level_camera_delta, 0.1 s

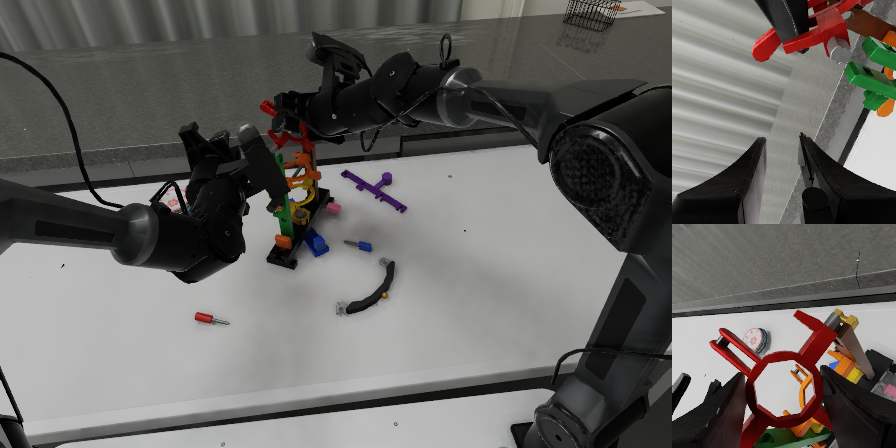R -77 365 584, -66 57 48, 75 54 38, 48. L -172 370 550, -1 7 100, 33 94 -7, 24. Camera 582, -3 70 72, 100 4 0

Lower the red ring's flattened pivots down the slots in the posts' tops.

R498502499500500500456 L500500500500500500501
